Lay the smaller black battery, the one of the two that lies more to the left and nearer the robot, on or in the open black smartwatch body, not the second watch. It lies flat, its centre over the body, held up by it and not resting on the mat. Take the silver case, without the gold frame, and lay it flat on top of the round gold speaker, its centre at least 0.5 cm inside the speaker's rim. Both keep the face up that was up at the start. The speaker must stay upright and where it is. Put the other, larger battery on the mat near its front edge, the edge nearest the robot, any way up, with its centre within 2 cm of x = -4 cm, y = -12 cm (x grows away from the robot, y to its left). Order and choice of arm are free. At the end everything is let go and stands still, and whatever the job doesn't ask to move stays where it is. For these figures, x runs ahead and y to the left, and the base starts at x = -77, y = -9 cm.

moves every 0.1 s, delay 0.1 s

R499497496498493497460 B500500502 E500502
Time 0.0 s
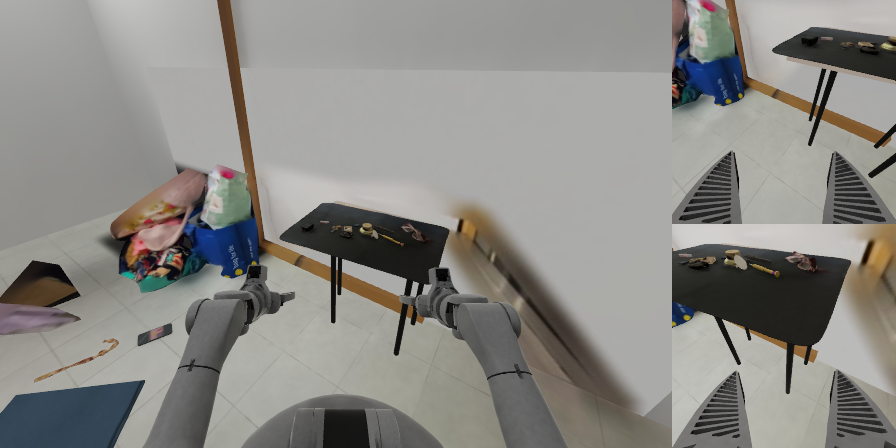C529 R570655411503564577600496499118e558599265 L450654412504563577600495499119e440598265 E500530

R499494492496486493460
R503491492496483491460
R505490492496483491460
R506490492496483491467
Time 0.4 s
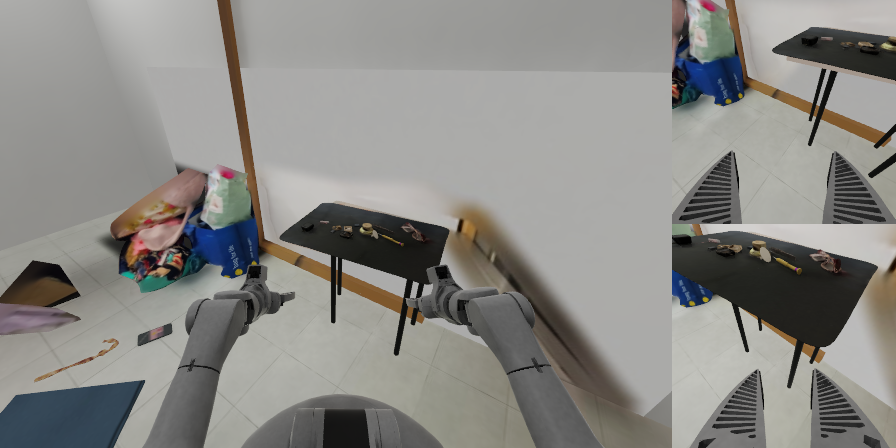C529 R568653408492569572597487522042e570599266 L450654412504563577600495499119e440598265 E500530

R505490492496483491491
R505490493496483491500
R505490493496483491500
R505489493496484491500
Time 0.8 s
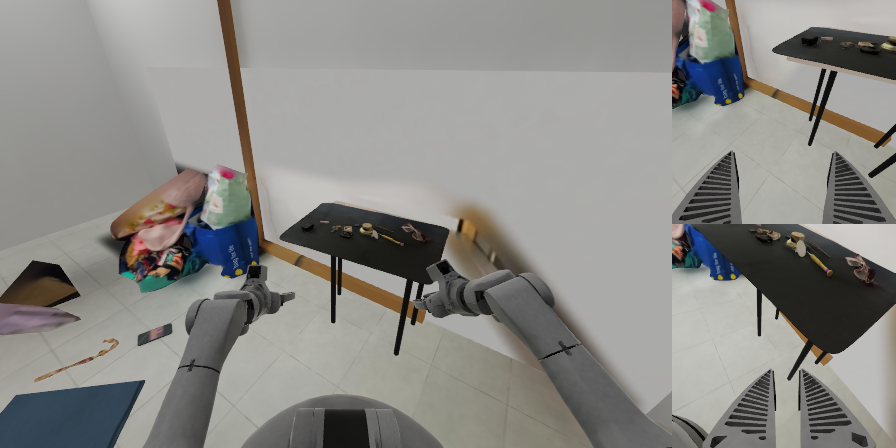C529 R568650404483575564586479547032e587594270 L450654412504563577600495499119e440598265 E500530

R505488494496484491500
R504487494497483491500
R505486495497483491500
R505487495496483491500
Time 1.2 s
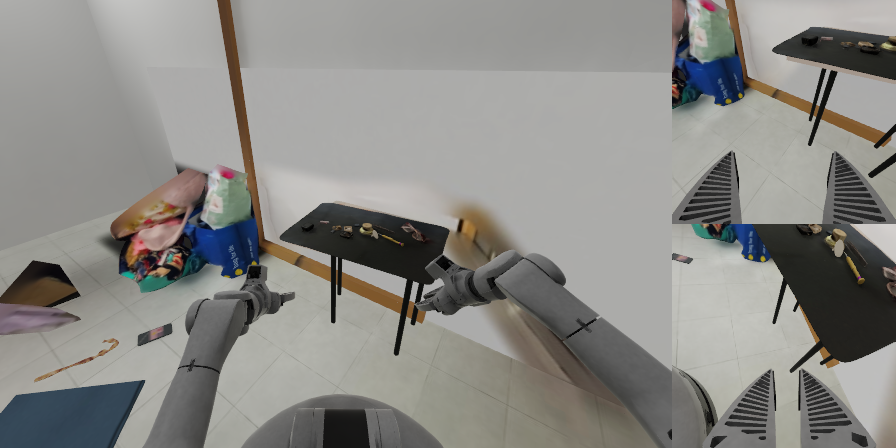C529 R566648400477581554568474568032e600586275 L450654412504564577600495499119e440598265 E500530

R506486497497483491500
R507486498497483491500
R506486497497484491500
R505485498498484492500
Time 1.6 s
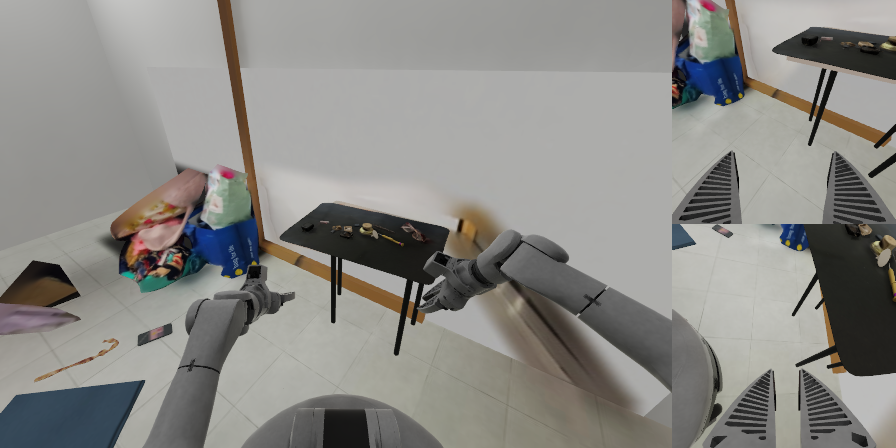C529 R566645396475587542546472584032e609577281 L450654412504564577600495499119e440598265 E500530

R504486497497483492500
R504487496497483492500
R503484498497483492500
R502486496497483492500
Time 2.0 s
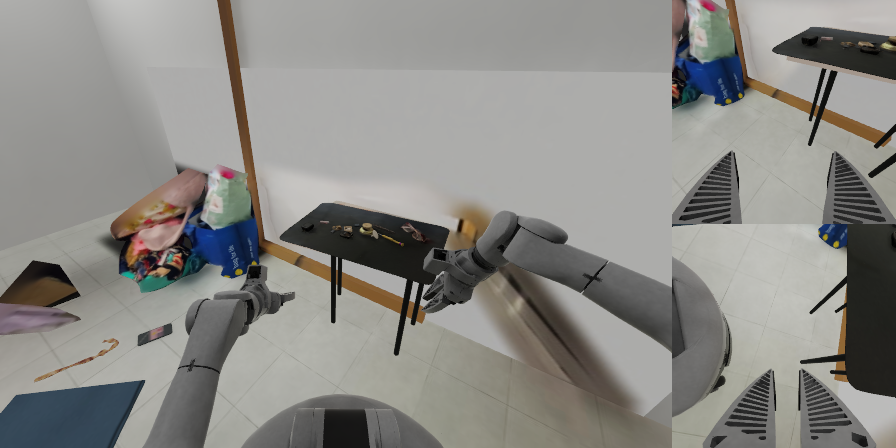C529 R566641392476592530520474595032e612569287 L450654412504564577600495499119e440598265 E500530

R502485497497483492500e507475518
R502487496497483492500e506474518
R504480501498484492500
R502483499498483492500
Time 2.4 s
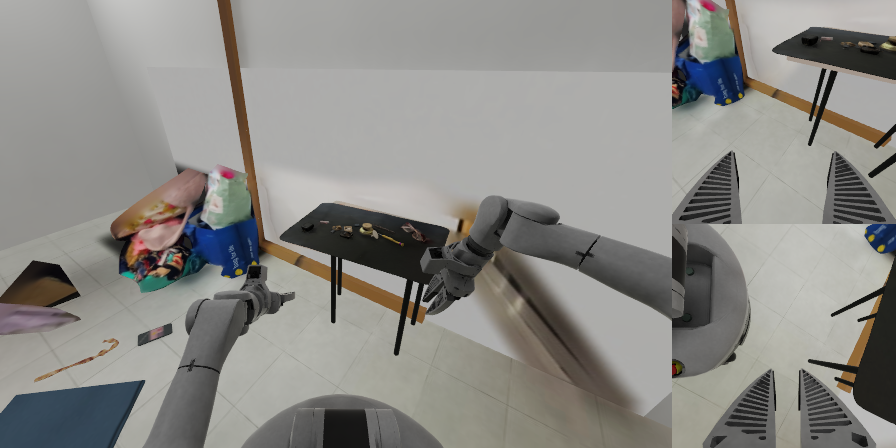C529 R566638389481596519493479598032e613561294 L450654412504564577600495499119e440598265 E500530

R499487496497483492500
R499489495496483492500e501471519
R499484498497483493500
R500477504499483493500
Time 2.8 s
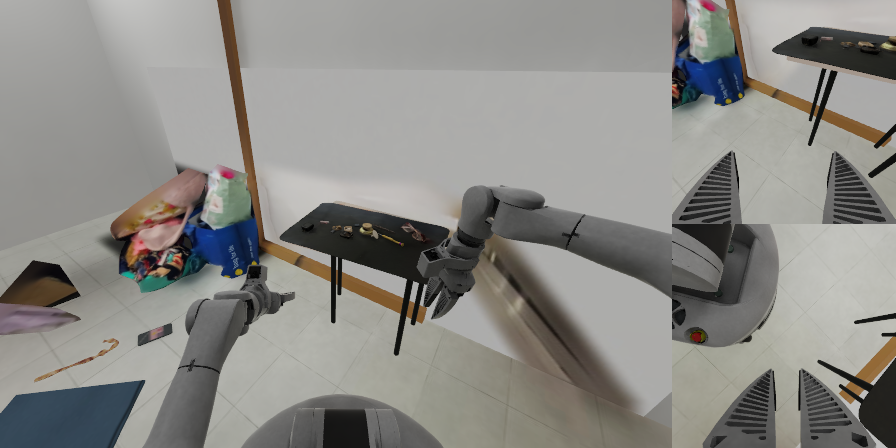C529 R565637384488599508467489594032e613553300 L450654412504564577600495499119e440598265 E500530

R499480501498483493500
R498480501498483493500
R498480501498482492500
R497484504500489496500
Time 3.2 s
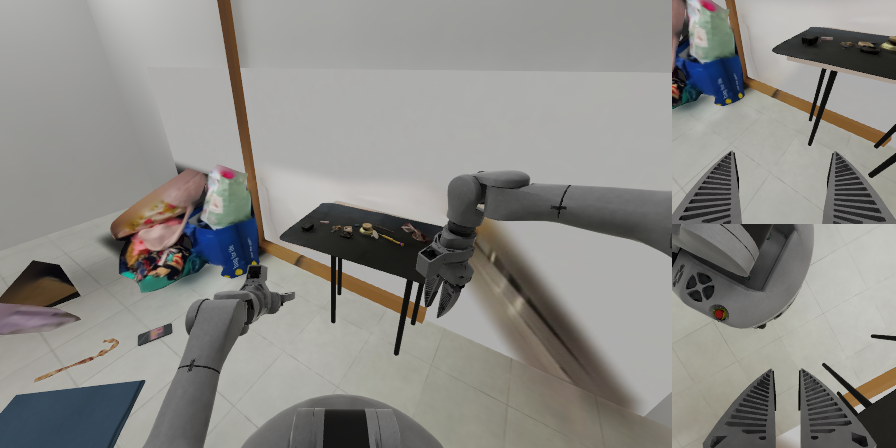C529 R566633380499600500444500583032e612541307 L450654412504564577600495499119e440598265 E500530

R496487508502497499500
R499496503
hold
hold
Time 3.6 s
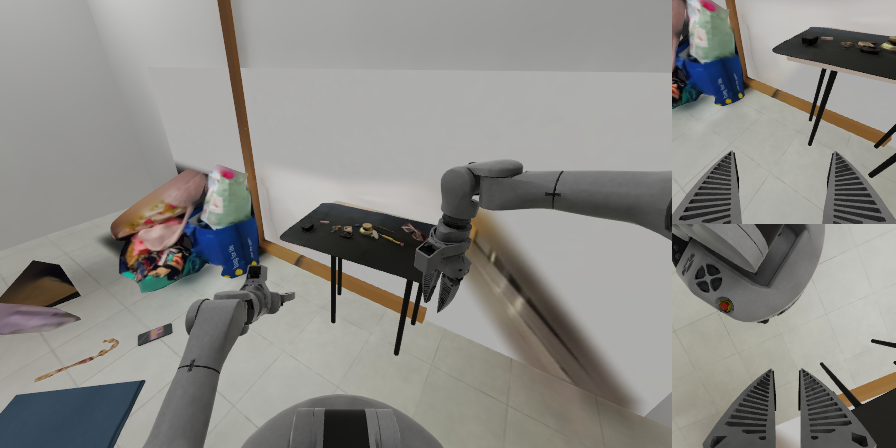C529 R565630382500600501442499581032e611537309 L450654412504564577600495499119e440598265 E500530

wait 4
B505500502
B510500505
B515500507
B519500509
B521500509
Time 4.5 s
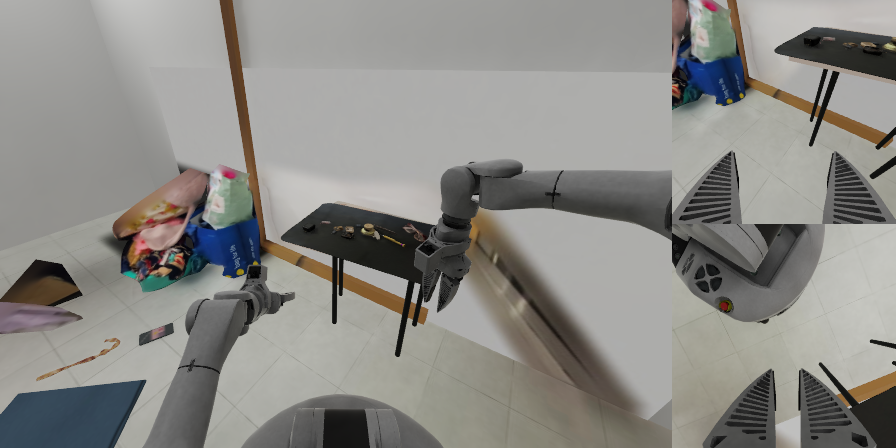C529 R564630383500600501442499581032e610537311 L449654413503564577600495500119e440598266 E500530

B522500509
B522500509
B522500509
B522501509
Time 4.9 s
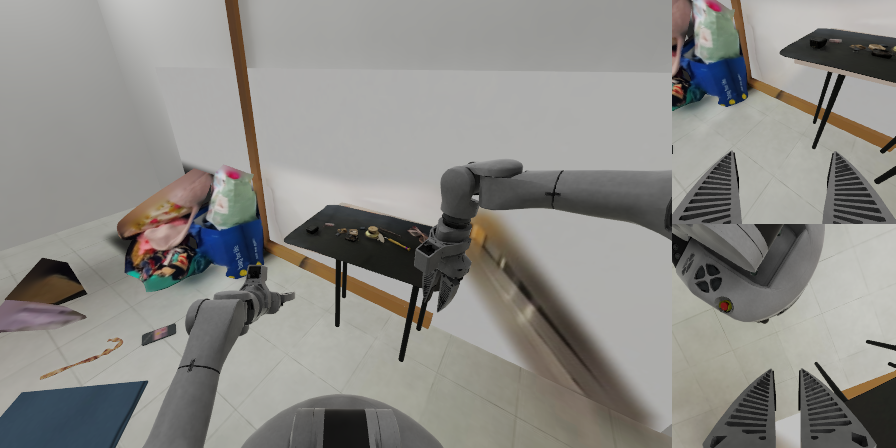C530 R564635384500600501443499582032e609542310 L450658415505564577600495498119e438603268 E500530

B522501509
B522501509
B522501509
B522501510
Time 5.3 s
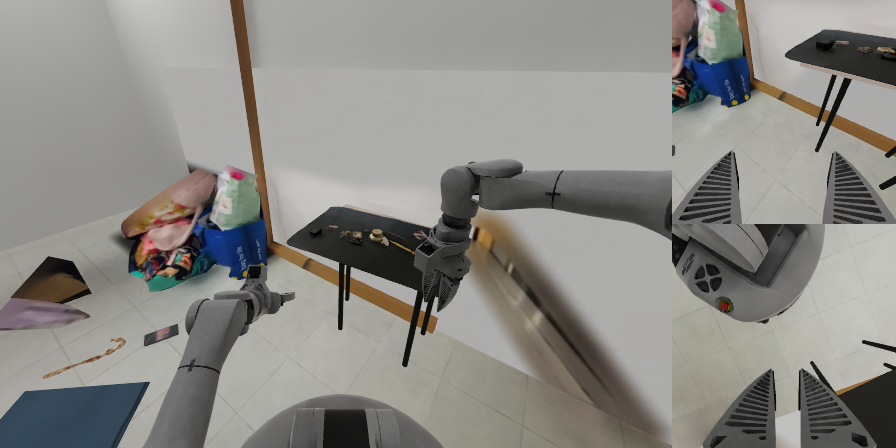C530 R564634382500600501443499582032e609541308 L450657413504564577600495499119e438602266 E500530

B522501510
B522501509
B522502509
B522502509
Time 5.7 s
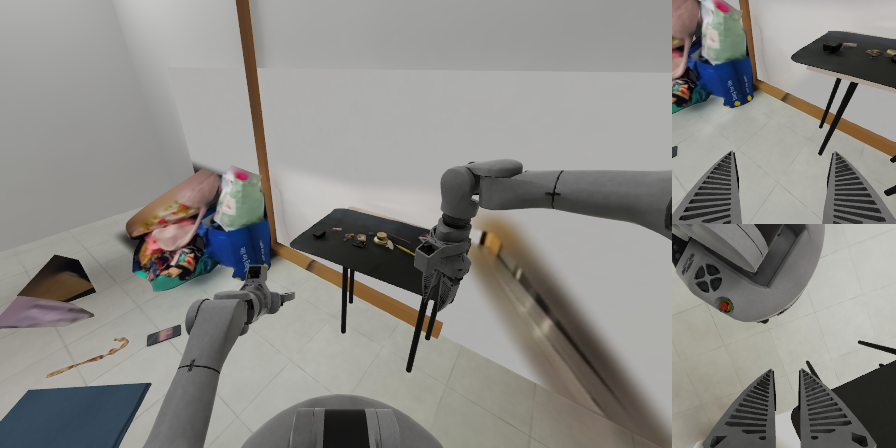C530 R566638379500600501443499582032e611545306 L451661410504564577600495498119e439606263 E500530

B522502509
B522502509
B522502509
B522501509
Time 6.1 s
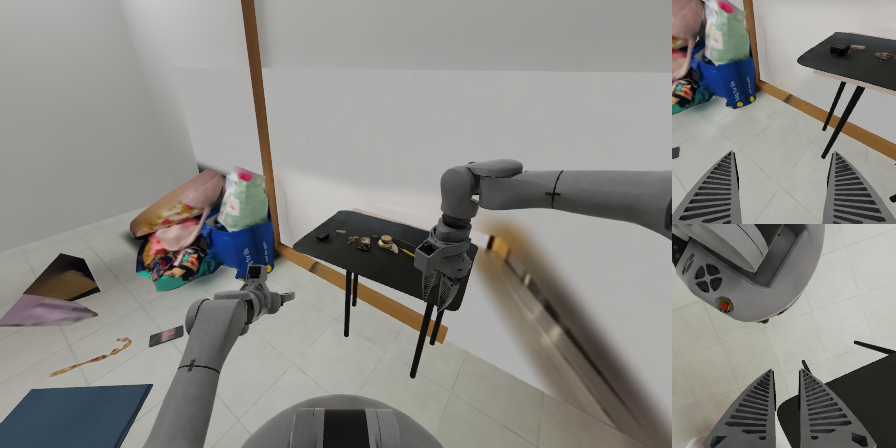C530 R566634383500600501443499582032e611541309 L451657414504564577600495498119e440602267 E500530

B522501509
B522501509
B522502509
B522502509
